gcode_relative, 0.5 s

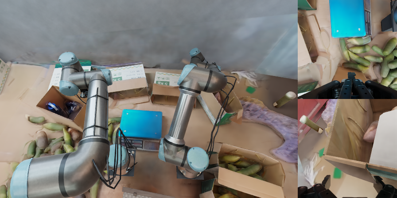R 727 -473 200, -14 -65 -74, -44 72 -55, 88. L 340 417 452, 0 0 -100, -99 11 0, 1. Camera -160 30 1272, 51 3 -86, 4 -100 -1

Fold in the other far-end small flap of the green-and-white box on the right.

T1 G91 G1 X42.4 Y11.2 Z45.9 A0.1 B0.9 C5.2 S87.6
T2 G91 G1 X0.0 Y0.0 Z0.0 A0.0 B0.0 C0.0 S0.2
